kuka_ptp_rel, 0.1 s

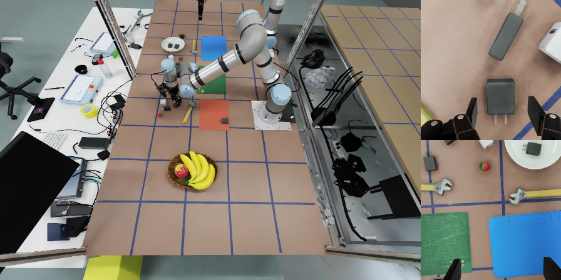R joints 94 -89 89 -92 -92 7, 502 -209 341, 4 -3 -100, -3 -100 3, 89. L joints -85 -124 -92 -55 90 -34, 663 299 37, 0 0 -100, 63 -78 0, 59. Camera 438 1133 1019, -2 -48 -88, -100 -1 3

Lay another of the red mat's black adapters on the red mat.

L: PTP_REL {A1 0.00, A2 -0.18, A3 -0.08, A4 0.27, A5 0.00, A6 0.01}
L: GRIP(58.5)
